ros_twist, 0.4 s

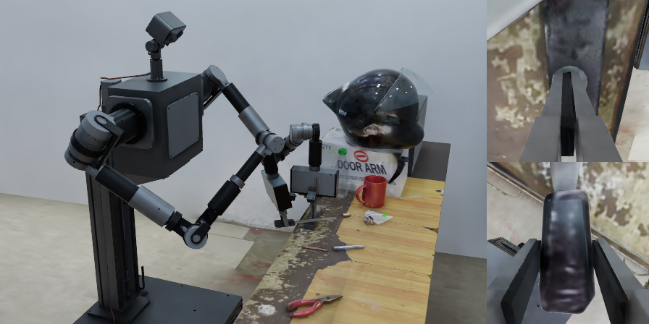R 513 -14 44, 21 14 -97, 55 -84 0, 29. L 583 89 33, 1 0 -100, -100 -3 -1, 0. Base. Camera 981 -1624 857, -33 88 -34, 94 35 0

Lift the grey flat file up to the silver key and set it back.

right_twist: {linear: {x: -0.013, y: 0.016, z: -0.001}, angular: {x: 0.00, y: 0.00, z: 0.17}}
right_gripper: {position: 0.000}
left_twist: {linear: {x: 0.000, y: 0.000, z: 0.000}, angular: {x: 0.00, y: 0.00, z: 0.00}}
left_gripper: {position: 0.000}
cmd_vel: {linear: {x: 0.000, y: 0.000}, angular: {z: 0.000}}
